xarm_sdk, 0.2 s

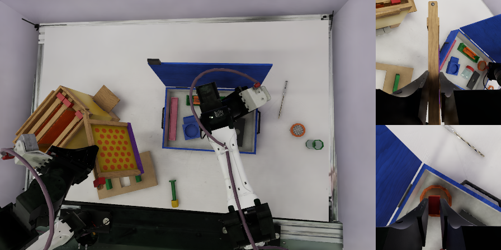R 447 -267 95, 41 -65 -64, -87 -49 -5, 15. L 286 134 317, 75 5 -66, 46 -76 46, 14. Camera 327 -194 896, 5 13 -99, 4 -99 -13
right.set_servo_cartesian([447.3, -267.3, 94.8, -175.3, -50.1, -64.3])
right.set_gripper_position(128)
left.set_servo_cartesian([285.8, 133.6, 317.0, 145.4, -36.1, 53.5])
left.set_gripper_position(115)

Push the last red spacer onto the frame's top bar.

right.set_servo_cartesian([445.9, -267.4, 113.8, -172.7, -49.8, -66.3])
right.set_gripper_position(0)
left.set_servo_cartesian([285.6, 133.4, 316.9, 145.4, -36.1, 53.4])
left.set_gripper_position(0)
